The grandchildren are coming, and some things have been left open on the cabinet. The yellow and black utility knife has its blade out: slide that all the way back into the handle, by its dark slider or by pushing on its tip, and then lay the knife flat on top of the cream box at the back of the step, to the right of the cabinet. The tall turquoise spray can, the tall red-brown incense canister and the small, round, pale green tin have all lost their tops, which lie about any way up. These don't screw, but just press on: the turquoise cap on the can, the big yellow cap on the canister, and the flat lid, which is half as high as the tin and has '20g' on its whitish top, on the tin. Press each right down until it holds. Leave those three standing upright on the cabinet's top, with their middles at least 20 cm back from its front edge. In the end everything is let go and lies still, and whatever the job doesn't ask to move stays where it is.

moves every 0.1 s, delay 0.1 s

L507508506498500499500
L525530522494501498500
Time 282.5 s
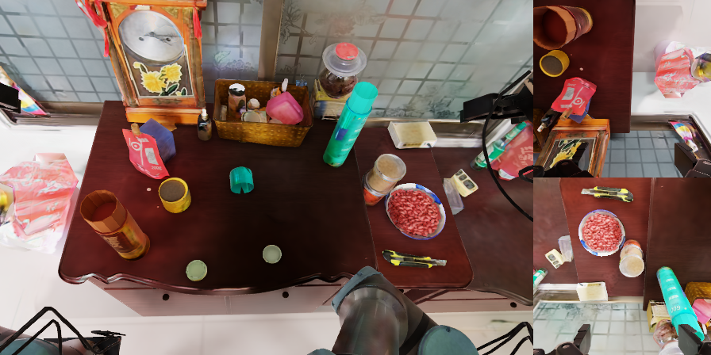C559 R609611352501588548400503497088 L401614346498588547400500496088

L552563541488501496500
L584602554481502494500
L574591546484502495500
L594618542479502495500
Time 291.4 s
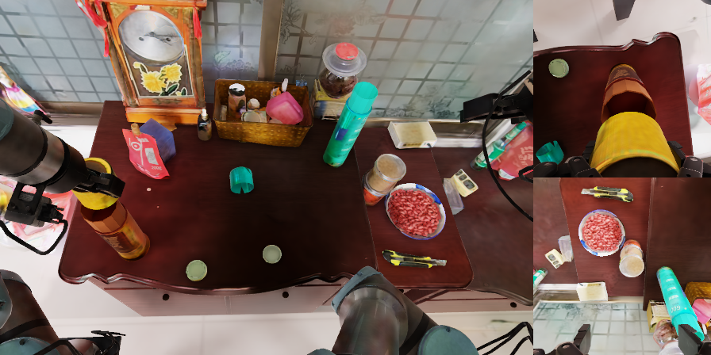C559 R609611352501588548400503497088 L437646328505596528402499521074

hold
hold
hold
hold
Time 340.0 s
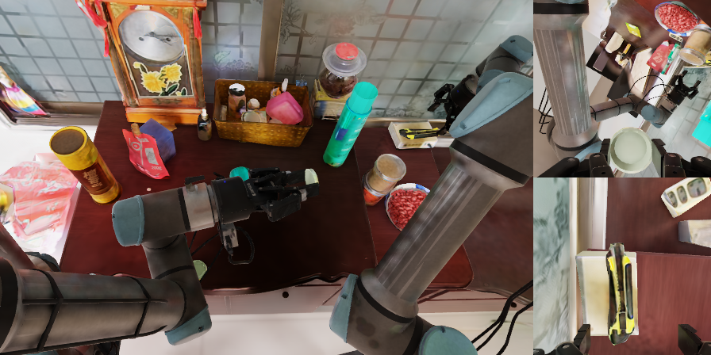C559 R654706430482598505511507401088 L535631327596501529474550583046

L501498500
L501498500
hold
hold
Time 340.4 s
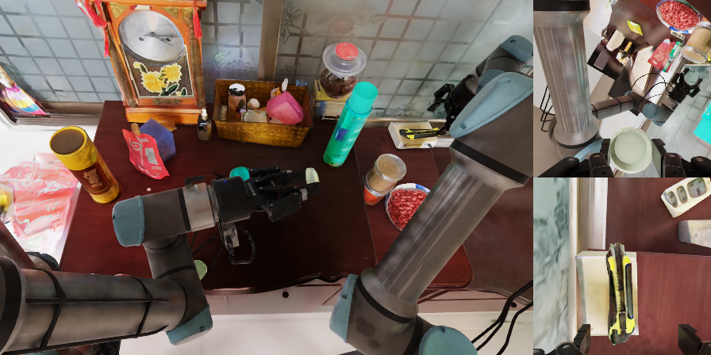C559 R654706430482598505511507401088 L536630327596500529474550583046

hold
R497500498500500501500
R489498491498502503500
R477495480494506507500
R462489466490510511500
R446484452484514515500
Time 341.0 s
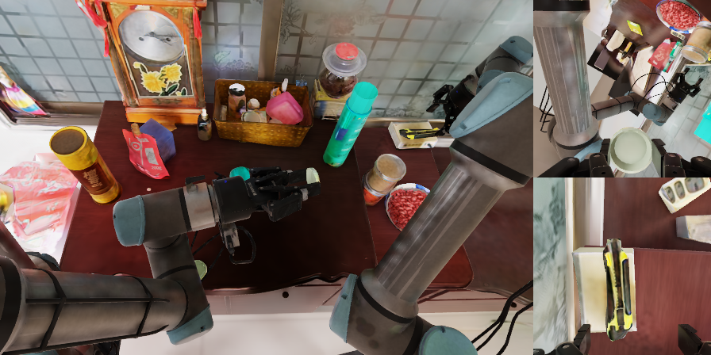C559 R651706428480598503509505401088 L536630327596500529474550583046

R431477438479518518500
R416469424474522521500
R405461412469526523500
R423467429475521518500
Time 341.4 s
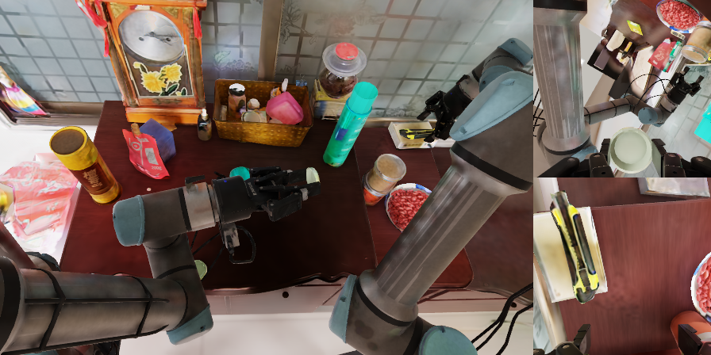C559 R636701415465594492495490401088 L536630327596500529475550583046

R417460421470523519500
R410452414466525519500
R428460430472520515500
R418450420466523516500
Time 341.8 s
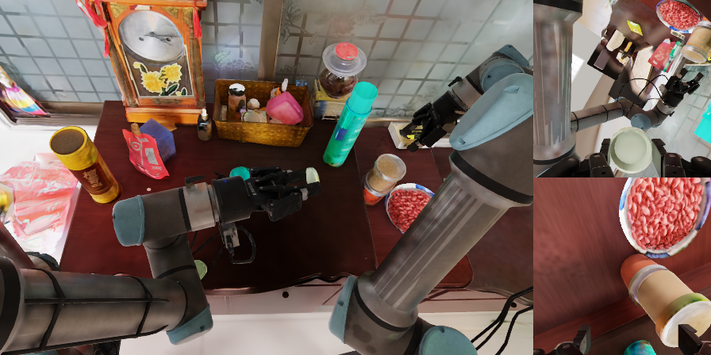C559 R615692397447583480480465408088 L536630327596500529474550583046

R411441412460525517500
R428451429467520514500
R420441421461523514500
R416433416456524514500
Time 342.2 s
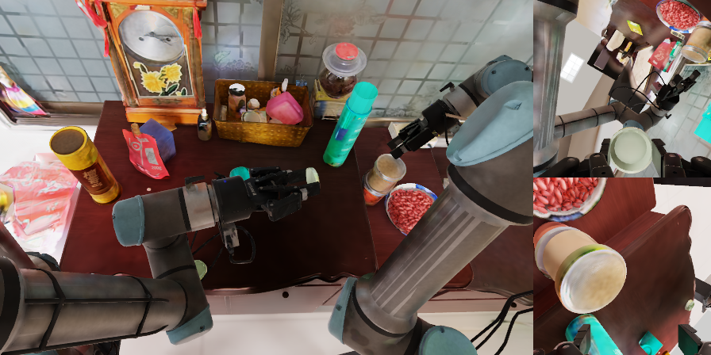C559 R595679378432567470471438427088 L536630327596500529474550583046

R433445433464519511500
R427437428458520511500
R426432426454520510500
R422425423448521510500
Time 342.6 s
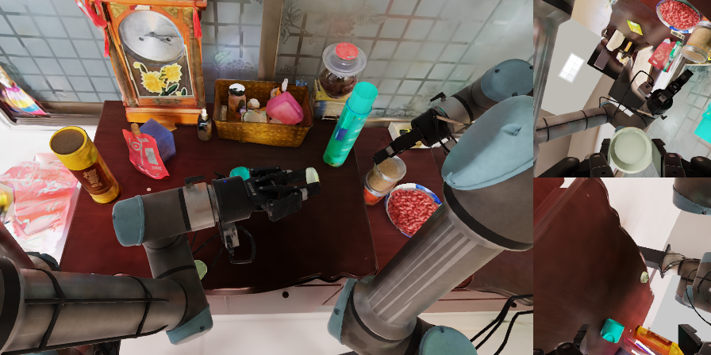C559 R577665361419547465469415457088 L536630327596500529474550583046

R439440439458516508500
R441440442457515508500
R445442446457514507500
R446442448456513507500
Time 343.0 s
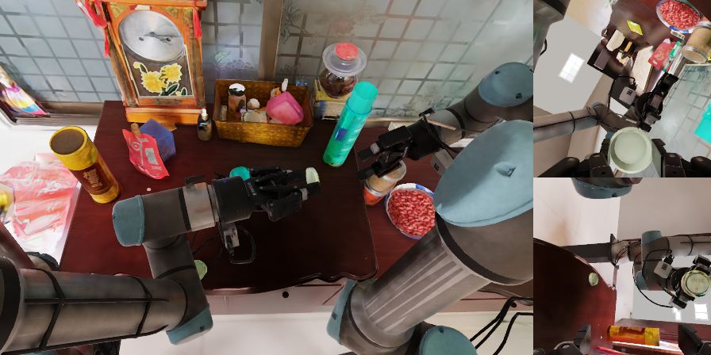C559 R560649346411526464474404496088 L536630327596500529474550583046

R449444451457512506500
R456451458461510505500
R465460466467508504500
R475471476476506503500
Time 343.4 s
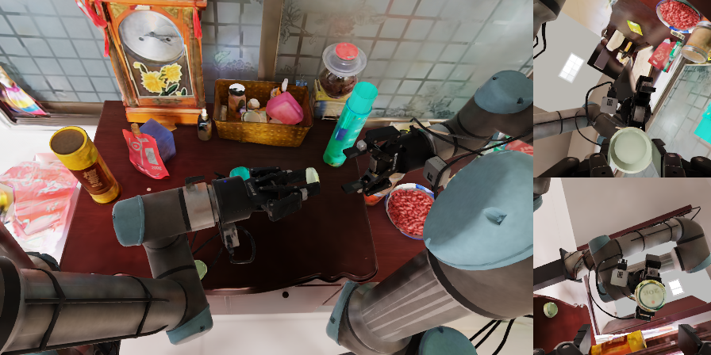C559 R548636334406508467481407531088 L536630327596500529474550583046

R484481485484504502500
R490489491491502501500
R495494495495501500500
R497497498
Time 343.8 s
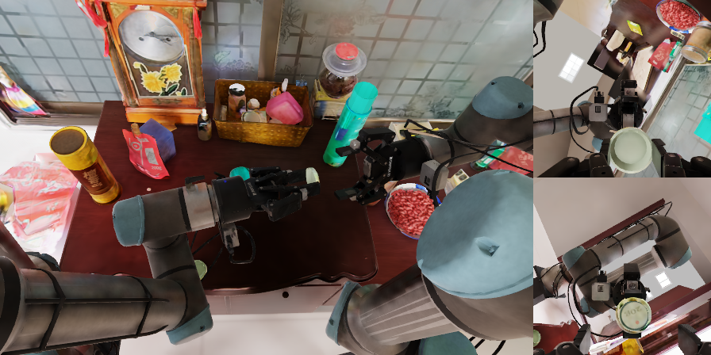C559 R543631330405501470485413546088 L536630327596500529474550583046

R498499499
hold
hold
hold
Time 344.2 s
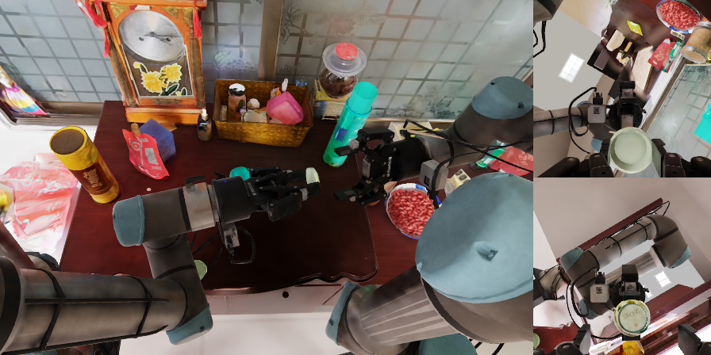C559 R542630330404500470485413548088 L536630327596500529474550583046

hold
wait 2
R497500499500500500484
R494500498500500500484
R491499497500500500484
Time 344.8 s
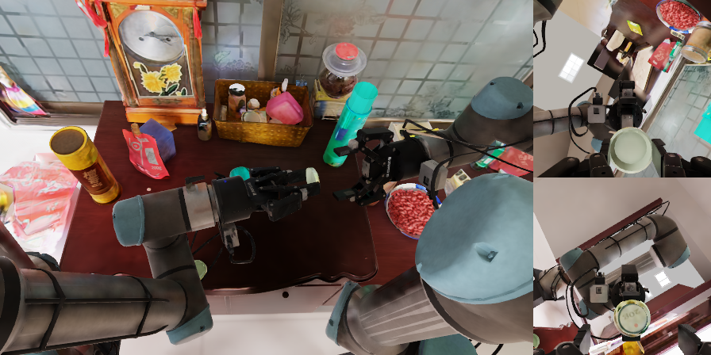C559 R542630330404500470485414548088 L536630327596500529474550583046

R490499496
R492499496500500500493
R492500497
R492500497
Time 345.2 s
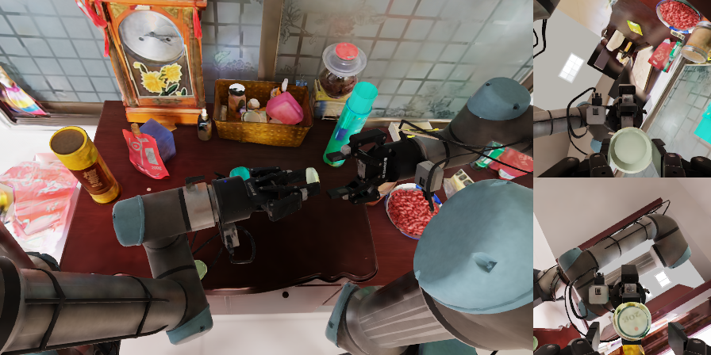C559 R540630329404500470485414548072 L536630327596500529474550583046

R492500497
R493500497
R493500498
R494500498
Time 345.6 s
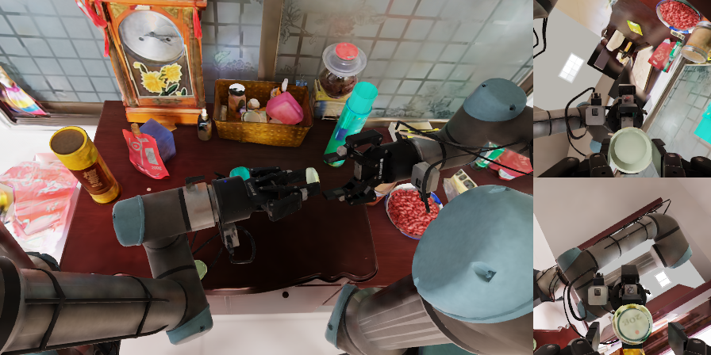C559 R538630328404500470485414548072 L536630327596500529474550583046

R494500498
R495500498
R496500499
R496500499
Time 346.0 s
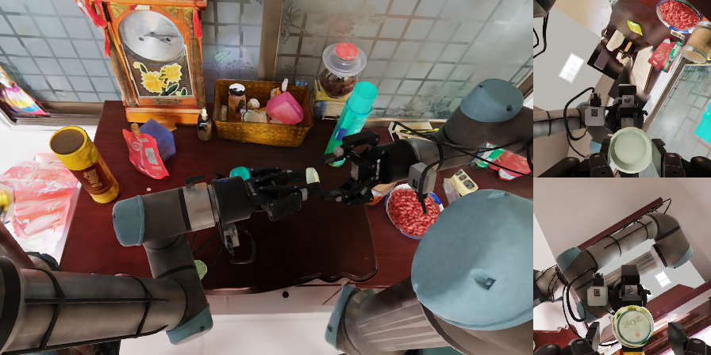C559 R537630328404500470485414548072 L536630327596500529474550583046

R497500499
R496500499
R496500499
R496500498
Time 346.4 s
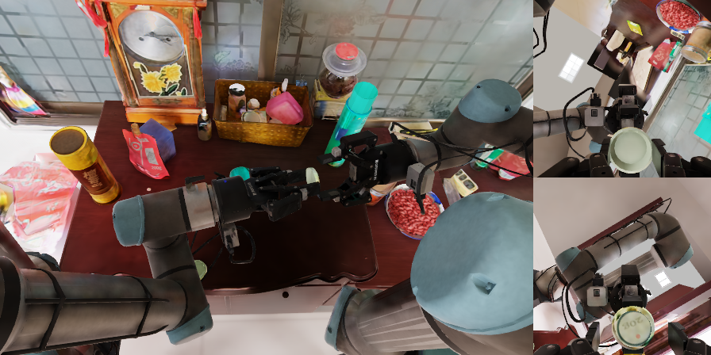C559 R536630328404500470485414548072 L536630327596500529474550583046

R496500498
R497500499
R497500499
R497500499
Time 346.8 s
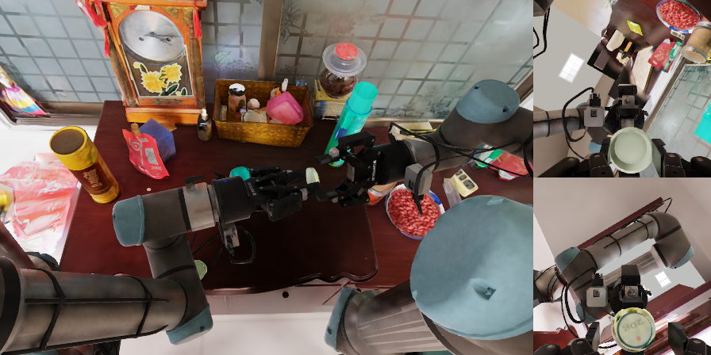C559 R535630327404500470485414548072 L536630327596500529474550583046

R497500499
R497500499
R498500499500500500460
R498500499500500500460
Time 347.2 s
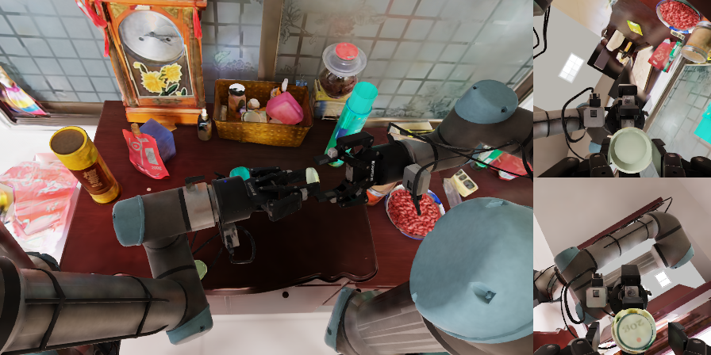C559 R534630327404500470485414548072 L536630327596500529474550583046

R499500500500500500460
hold
R500500500500500500460
R500500500500500500460
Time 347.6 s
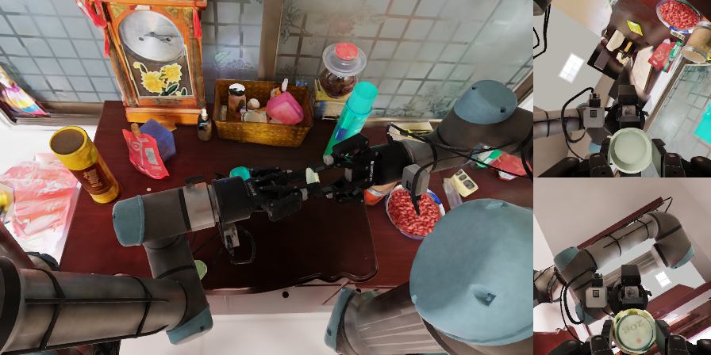C559 R534630327404500470485414548047 L536630327596500529474550583046

R500500500500500500460
R500500500500500500460
L500500500500500500540
L500500500500500500540
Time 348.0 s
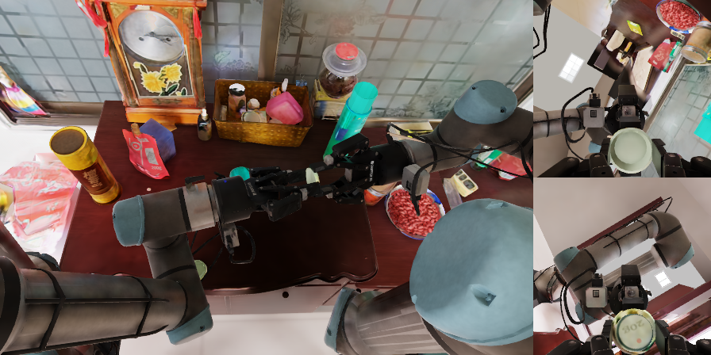C559 R534630327404500470485414548046 L536630327596500529474550583046

L500500500500500500540
L500500500500500500540
L494500498500500500537
L489500496500500500521
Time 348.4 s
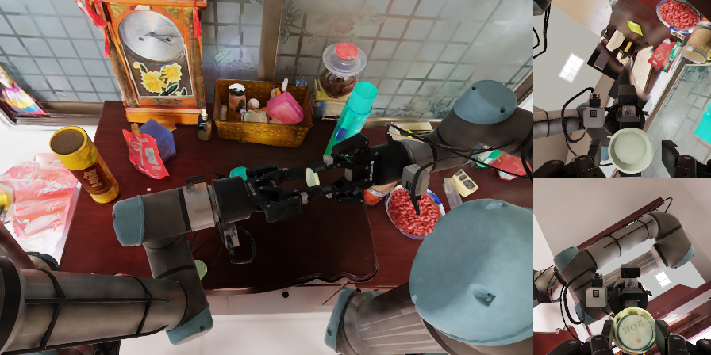C559 R534630327404500470485414548046 L536630327596500529474550583073

L483500494500500500507
L479500493
L482500494
L473486491
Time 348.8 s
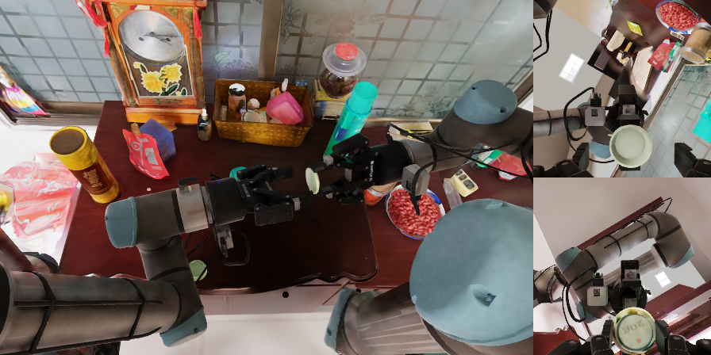C559 R534630327404500470485414548046 L532630326596500529475550583087

L463472488
L455456488497498505500
L449445489495496510500
L445438491492494516500
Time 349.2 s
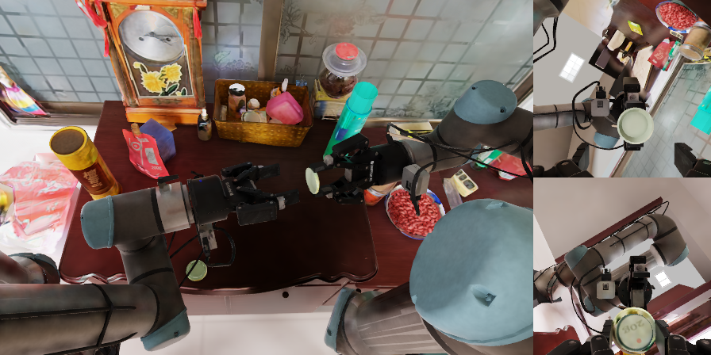C559 R534630327404500470485414548046 L525624324596501530474550583087

L442436493490493520500
L440434493489492523500
L451448495491493519500
L448446494491493520500
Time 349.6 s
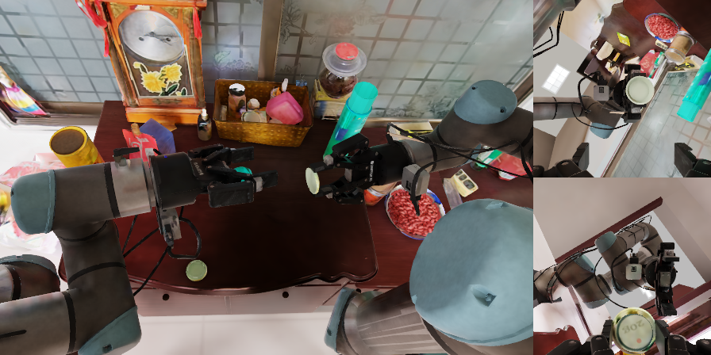C559 R534630327404500470485414548046 L514610323593517534463550578087

L445443494490492522500
L442438494489492523500
L440435494489492524500
L439434494488491525500
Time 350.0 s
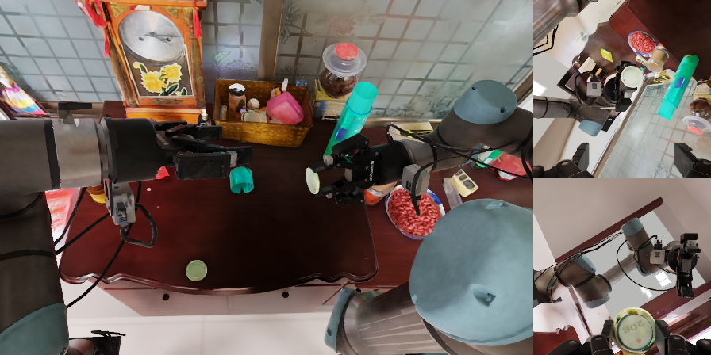C559 R534630327404500470485414548046 L502596323586535537449548571087

L452450495491493519500
L459458495493494516500
L466465496494495513500
L476475497496497509500
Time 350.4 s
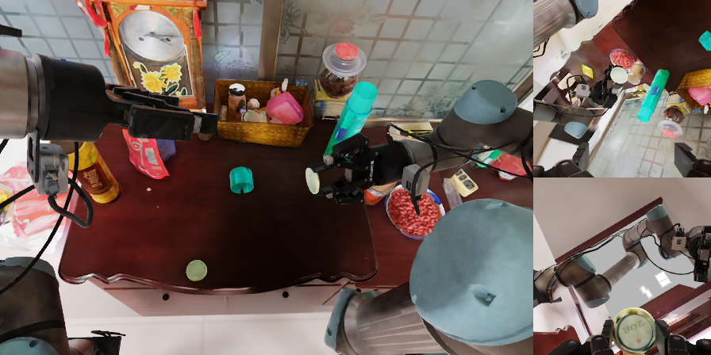C559 R534630327404500470485414548046 L490583322576553539437543565087

L484483499497498506500
L491491500498499504500
L495496500
L498498500
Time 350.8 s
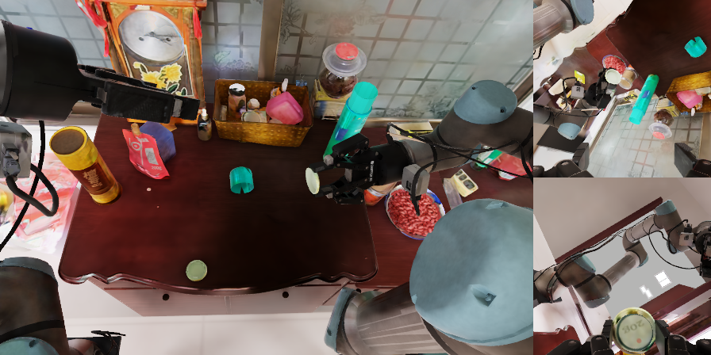C559 R534630327404500470485414548046 L485578322571558539433541562087

hold
hold
hold
hold
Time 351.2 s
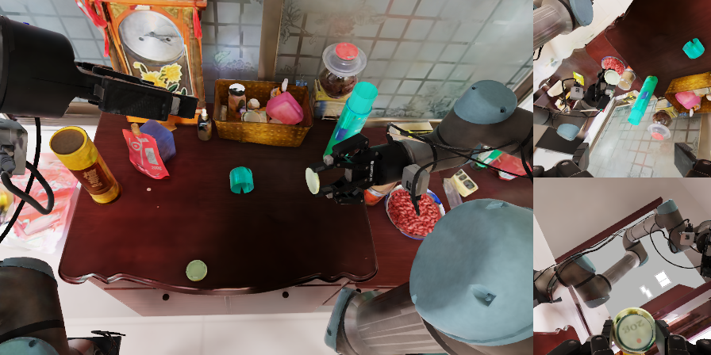C559 R534630327404500470485414548046 L485578322571559539433540562087

R500501499501499500490
R498505495503496499490
R494513489506492498490
R490522482510486497490
R487532475514480496490
R485542469518474495490
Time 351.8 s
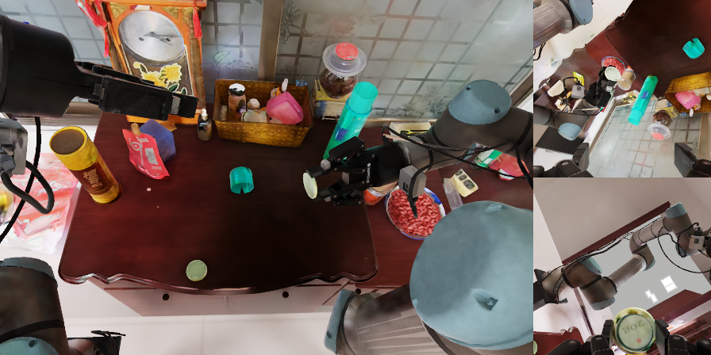C559 R532633325406503465481412543046 L485577322571559539433540562087

R484551465522469494490
R483560463526464493490
R483568462529460493490
R484575464533456493490
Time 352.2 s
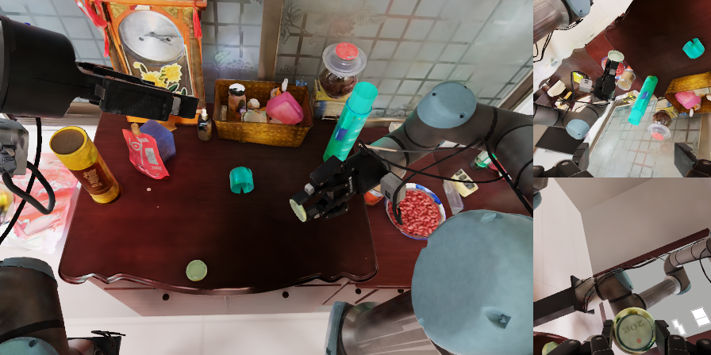C559 R528644317418516445468408521046 L485578322571559539433540562087

R484581468535453493490
R483585474538450494490
R480586481540449495490
R475586488541448496490
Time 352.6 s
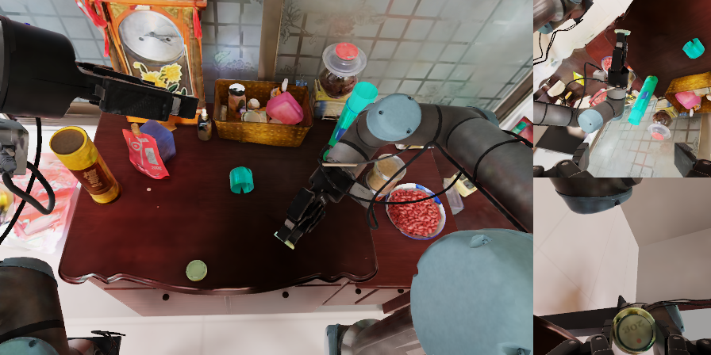C559 R524663308445539426461410481046 L485578322571559539433540562087

R469583495542448498490
R461578501543448499490
R453572505543449501490
R445565507543451503490
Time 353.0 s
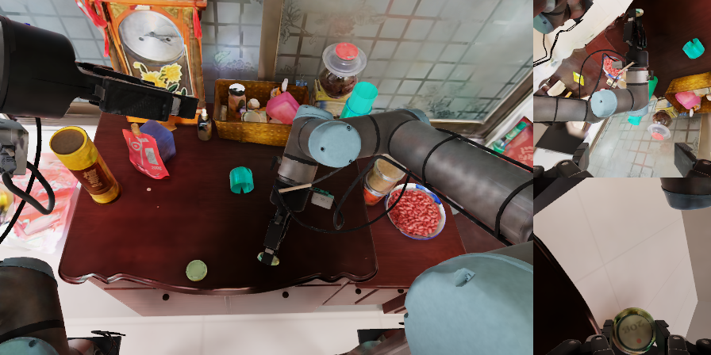C559 R518683306480567428476426437046 L485578322571559539433540562087

R437556507542453505490
R430547505540456507490
R425537501538459508490
R423529496536463509490
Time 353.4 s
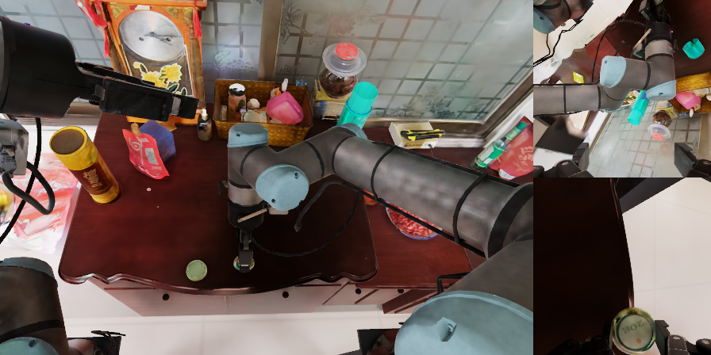C559 R504698309503588453508453412046 L485578322571559539433540562087

R424521491533466510490
R427514487529470510490
R434508484525474510490
R442504484521479509490
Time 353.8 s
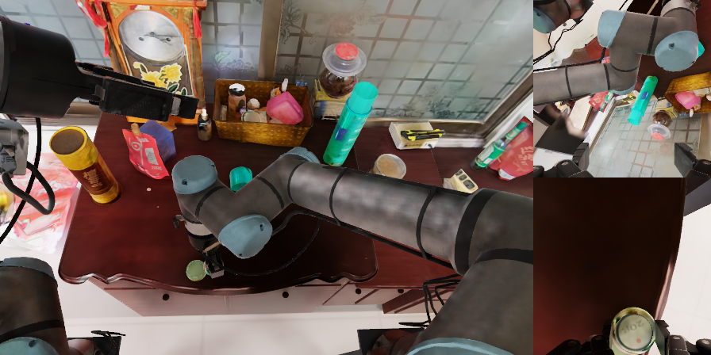C559 R486704308506598481537480409046 L485578322571559539433540562087

R453502485517484508490
R466501488512488506490
R478500491508493504490
R488500494504496502490
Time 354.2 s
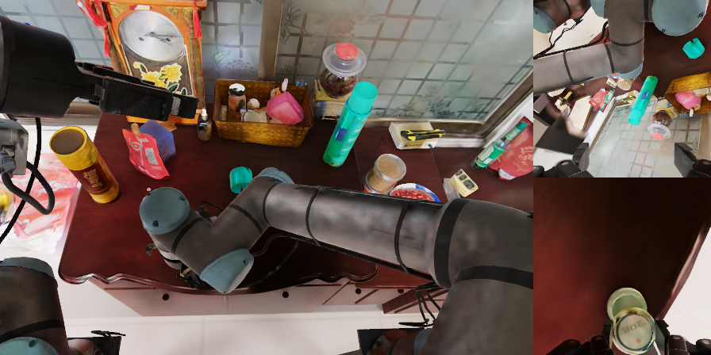C559 R474705305501600497551497414046 L485578322571559539433540562087

R494500497502498501490
R498501498
hold
hold
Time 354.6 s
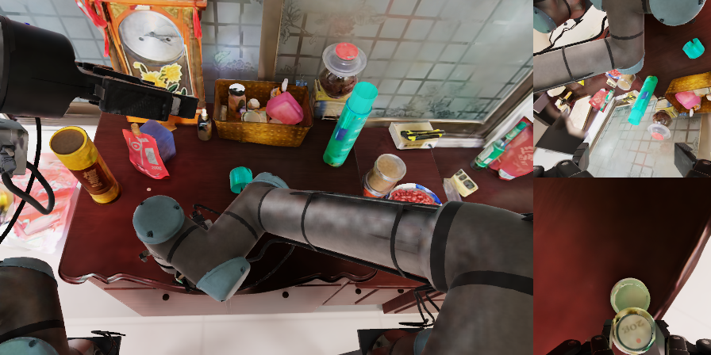C559 R472704304500600500553500415046 L485578322571559539433540562087

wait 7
R503500503
R506501505
R509501508
R510501510
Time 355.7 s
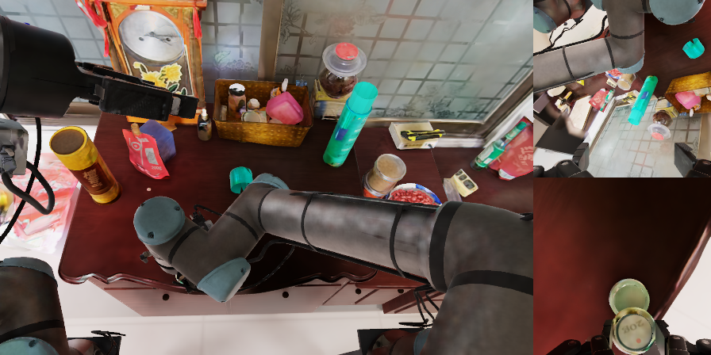C559 R472705304501600500553499415046 L485578322571559539433540562087

R511501511
R510501510
R510502509
R510503509
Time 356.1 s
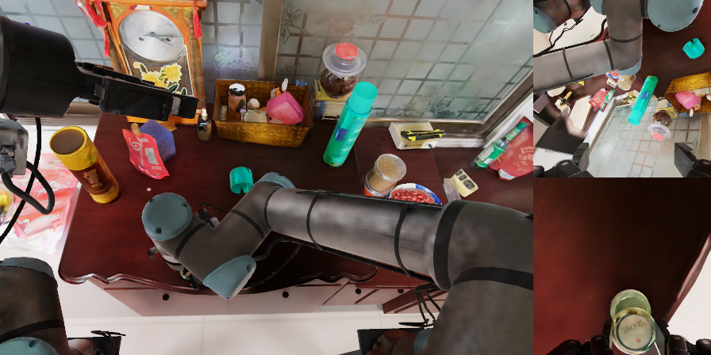C559 R475706306501600500553499415046 L485578322571559539433540562087

R508506507
R506508506
R503507504
R502507503
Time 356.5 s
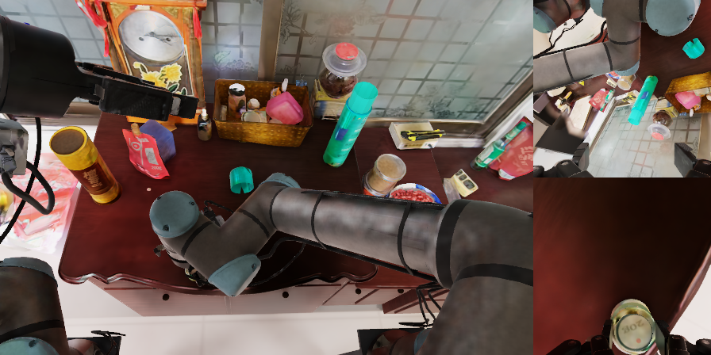C559 R477707308500600500553500415046 L485578322571559539433540562087

R501506501
R501505501
R500504501
R500503501
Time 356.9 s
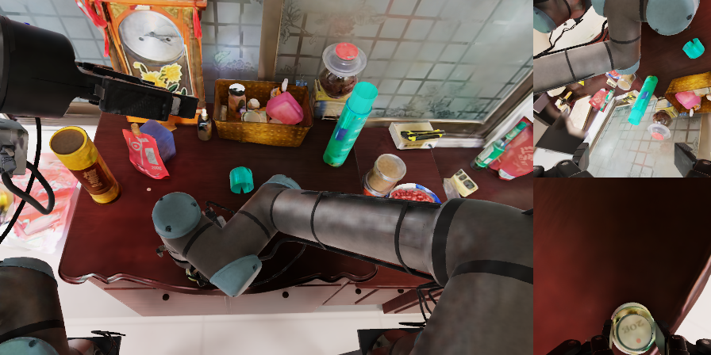C559 R478709308500600500553500415046 L485578322571559539433540562087

R500503501
R500503501
R500503501
R500502501
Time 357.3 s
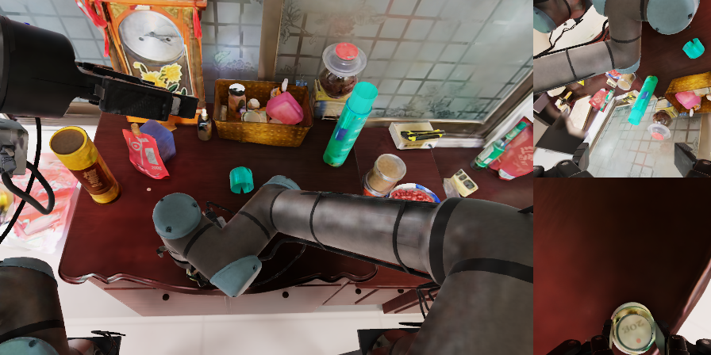C559 R478709308500600500553500415046 L485578322571559539433540562087

R500502501
hold
R500502500
R500502500
R500502500
R500503500
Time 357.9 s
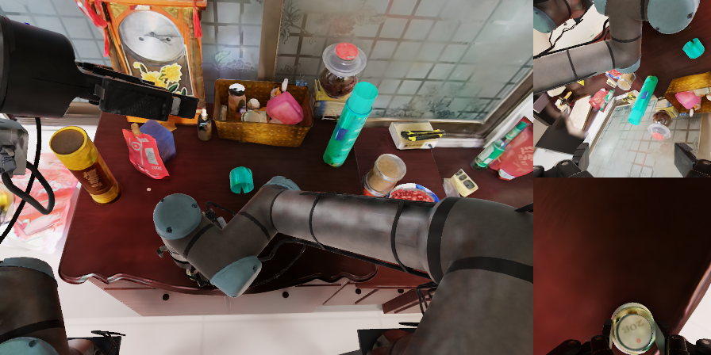C559 R477710308500600500553500415046 L485578322571559539433540562087

R500503500
R501503500
R500502500
hold
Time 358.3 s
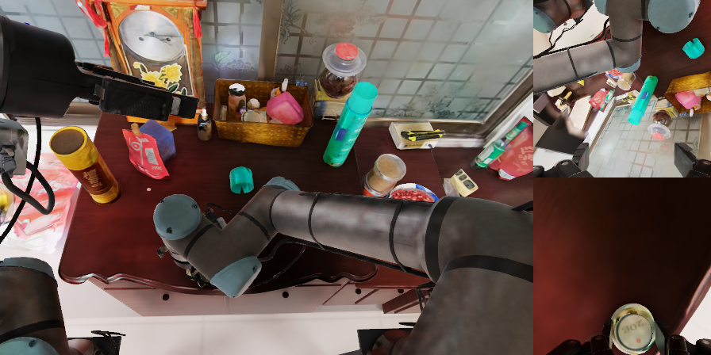C559 R477711308500600500553500415046 L485578322571559539433540562087

R500502500
R501503500
R501503500
R501504499
R500500500
hold
